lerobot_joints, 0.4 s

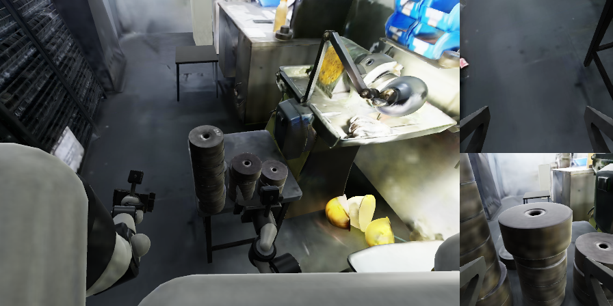R joints 32 16 -24 -111 -3 -14 12, 475 -42 183, 99 17 0, 17 -98 -9, 88. L joints -12 4 26 -41 -23 -1 -15, 577 361 -1, 75 10 -66, -2 -98 -18, 89. Torso joints 553. Base. Camera 64 58 723, 72 -5 -69, -3 -100 4
{"right_j1.pos": 31.9, "right_j2.pos": 16.2, "right_j3.pos": -23.8, "right_j4.pos": -111.5, "right_j5.pos": -3.3, "right_j6.pos": -14.1, "right_j7.pos": 12.2, "right_grip.pos": 98, "left_j1.pos": -11.5, "left_j2.pos": 3.6, "left_j3.pos": 26.2, "left_j4.pos": -41.0, "left_j5.pos": -23.1, "left_j6.pos": -1.2, "left_j7.pos": -14.8, "left_grip.pos": 99, "t1.pos": 553.2, "forward.pos": 0.0, "left.pos": 0.0, "turn_left.pos": 0.0}

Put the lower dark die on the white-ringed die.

{"right_j1.pos": 31.2, "right_j2.pos": 16.4, "right_j3.pos": -23.6, "right_j4.pos": -111.5, "right_j5.pos": -7.7, "right_j6.pos": -13.1, "right_j7.pos": 13.3, "right_grip.pos": 100, "left_j1.pos": -11.5, "left_j2.pos": 3.6, "left_j3.pos": 26.2, "left_j4.pos": -41.0, "left_j5.pos": -23.1, "left_j6.pos": -1.2, "left_j7.pos": -14.8, "left_grip.pos": 99, "t1.pos": 553.2, "forward.pos": 0.0, "left.pos": 0.0, "turn_left.pos": 0.0}
